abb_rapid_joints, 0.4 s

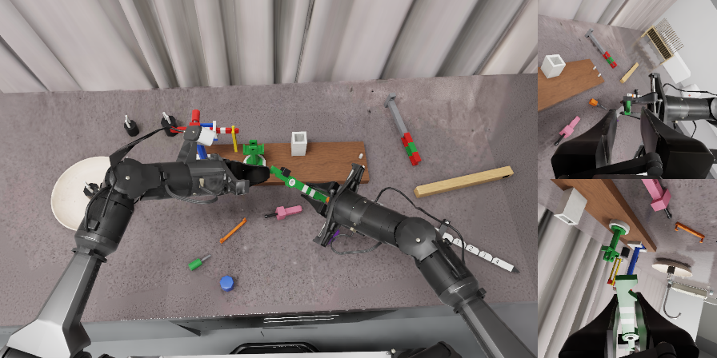R joints 23 68 -52 58 30 92, 306 -78 185, 59 66 -46, -81 50 -32, 16. L joints -15 84 -81 -62 60 27, 308 20 261, 26 -87 -42, -57 -49 66, 25. Camera 2 9 852, 45 -1 -89, -3 -100 0
T_ROB_R: MoveAbsJ [22.6,68.3,-51.6,58.1,29.6,91.5], vmax, fine, tool0;
T_ROB_R: g_MoveTo 15.8;
T_ROB_L: MoveAbsJ [-15.3,83.5,-81.0,-61.5,60.1,26.8], vmax, fine, tool0;
T_ROB_L: g_MoveTo 25.2;

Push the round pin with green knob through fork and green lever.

T_ROB_R: g_MoveTo 0.0;
T_ROB_L: MoveAbsJ [-10.9,76.9,-73.5,-60.5,63.7,30.6], vmax, fine, tool0;
T_ROB_L: g_MoveTo 39.7;
